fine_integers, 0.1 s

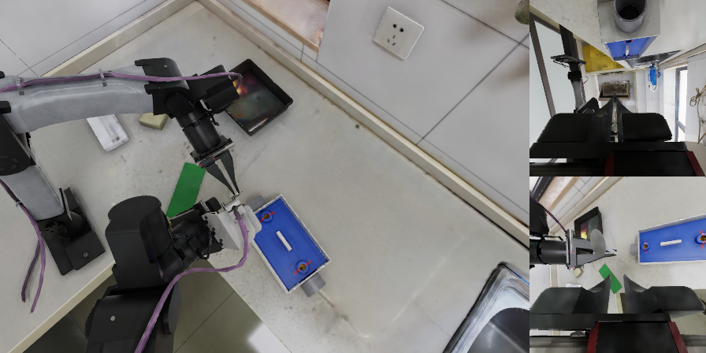R 300 57 212, 79 26 -56, -5 -88 -47, 26. L 356 82 192, -4 -76 -65, 99 -13 10, 5. Camera 284 -114 725, 24 30 -92, 79 -61 0
30023,5658,21194,-24311,3527,-11709,2561,35633,8179,19231,18415,15411,-7528,543

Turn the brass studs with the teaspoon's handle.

29902,5550,23159,-23755,3909,-11823,2603,35632,8176,19237,18413,15408,-7531,0
